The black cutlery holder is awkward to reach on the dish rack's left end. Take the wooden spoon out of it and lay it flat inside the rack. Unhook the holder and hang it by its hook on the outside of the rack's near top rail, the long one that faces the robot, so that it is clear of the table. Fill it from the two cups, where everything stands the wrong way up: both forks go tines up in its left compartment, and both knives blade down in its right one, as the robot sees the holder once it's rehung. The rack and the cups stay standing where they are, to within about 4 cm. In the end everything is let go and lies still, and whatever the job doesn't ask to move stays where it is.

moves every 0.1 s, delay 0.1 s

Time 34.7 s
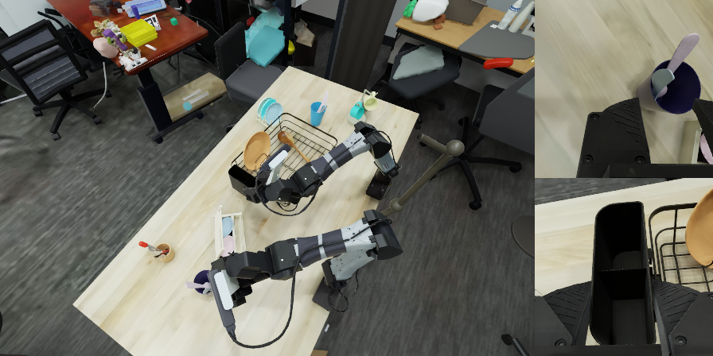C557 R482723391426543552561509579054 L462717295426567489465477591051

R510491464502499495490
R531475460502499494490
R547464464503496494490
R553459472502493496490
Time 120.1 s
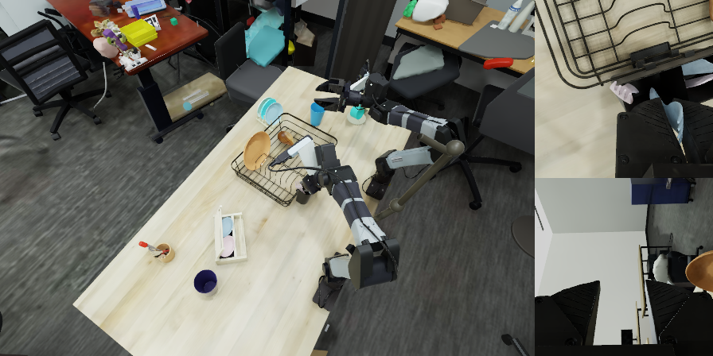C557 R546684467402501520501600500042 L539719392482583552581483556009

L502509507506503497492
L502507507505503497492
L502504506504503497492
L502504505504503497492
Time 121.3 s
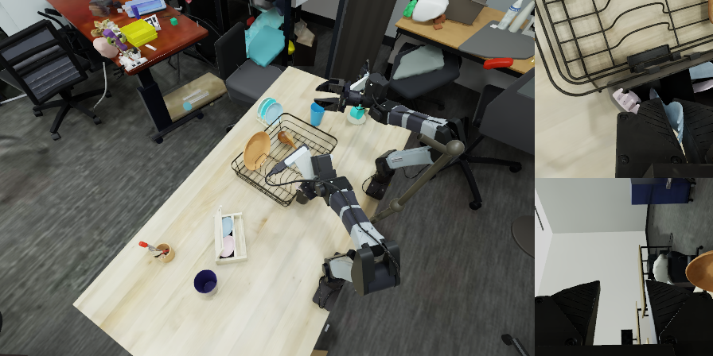C557 R546684467402501520501600500042 L538726393485580557581476554009

L502499503
L501499502
hold
hold
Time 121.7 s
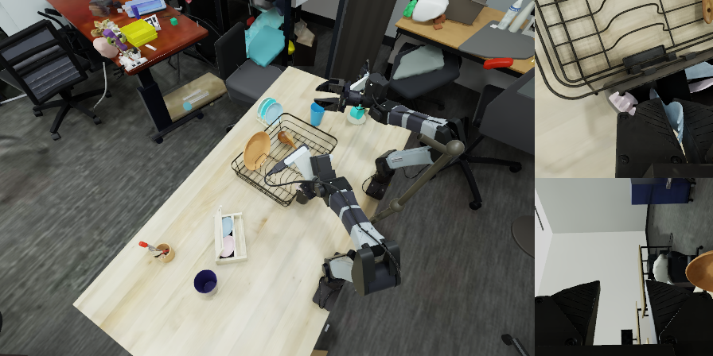C557 R546684467402501520501600500042 L539726393487580559582475552009

hold
hold
hold
L499500500499499500520
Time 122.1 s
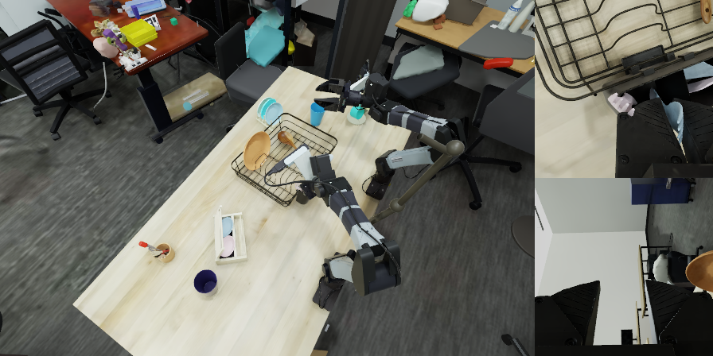C557 R546684467402501520501600500042 L539725393487580559582475551009

L499500500499499500520
L499500500499499500515
hold
hold
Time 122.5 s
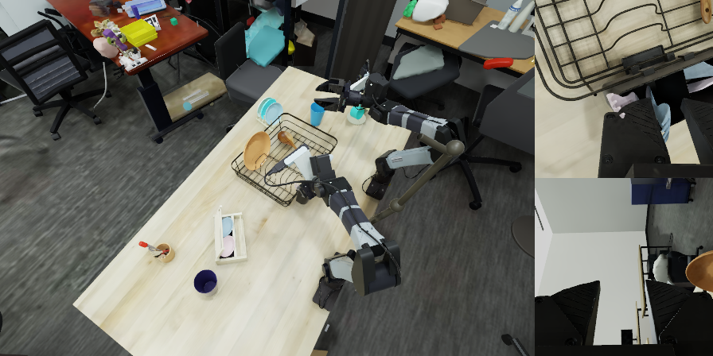C557 R546684467402501520501600500042 L539725393487580559582475551028

hold
L502481491
L504463482
L501449472
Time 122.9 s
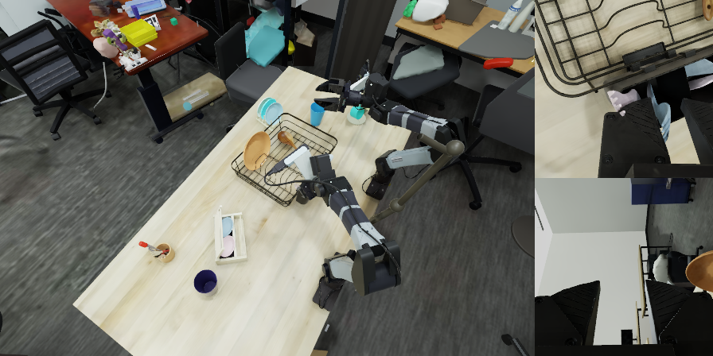C557 R546684467402501520501600500042 L539724392488581558582475552028

L497444464
L488456454499500500512
L484468448496502500512
L492486461495504499507
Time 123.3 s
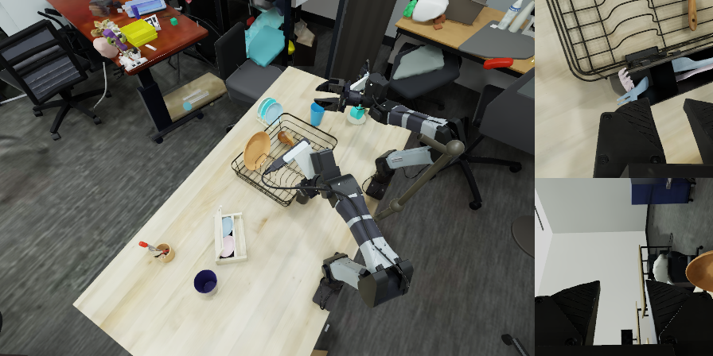C557 R546684467402501520501600500042 L535705383483577561580474554036

L504497477495506499500
L512503492497508499500
L510501497498506499500
L507499499500505500500
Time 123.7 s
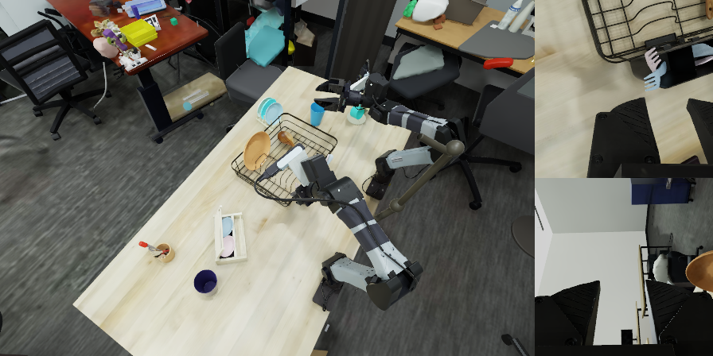C557 R546684467402501520501600500042 L532703375484580558579475555039

L505498500500504500500
L503497501
L502497501
L501497501
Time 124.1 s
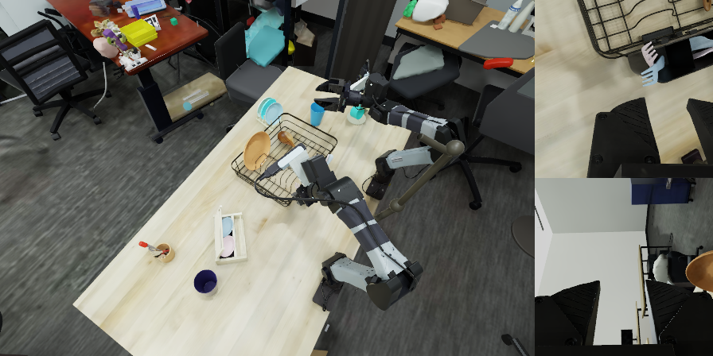C557 R546684467402501520501600500042 L534704375487580558581475553039

L500498501
hold
hold
hold
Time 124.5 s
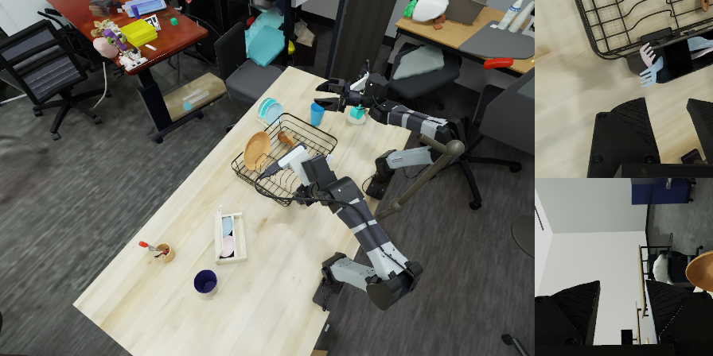C557 R546684467402501520501600500042 L534703375487580558582475552039

hold
hold
hold
hold
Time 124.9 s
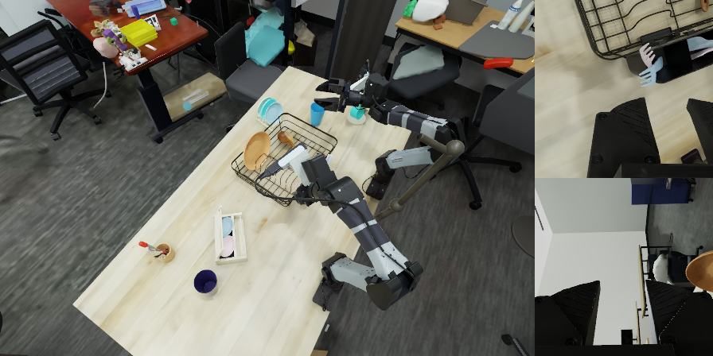C557 R546684467402501520501600500042 L534703375487580558582475552039

hold
hold
hold
hold
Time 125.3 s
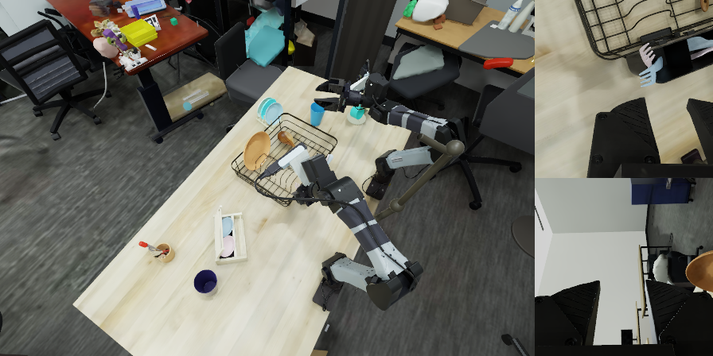C557 R546684467402501520501600500042 L534703375487580558582475552039

hold
hold
hold
hold
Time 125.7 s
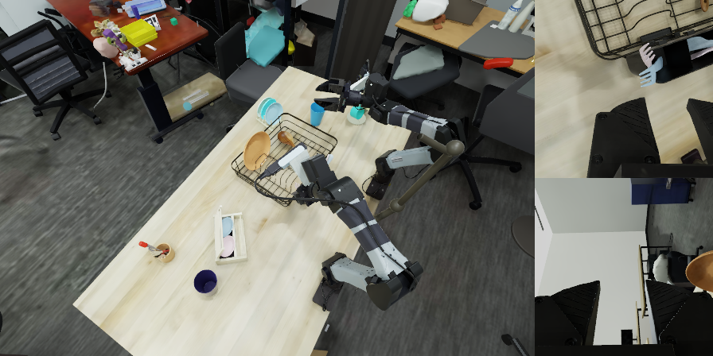C557 R546684467402501520501600500042 L534703375487580558582475552039

done
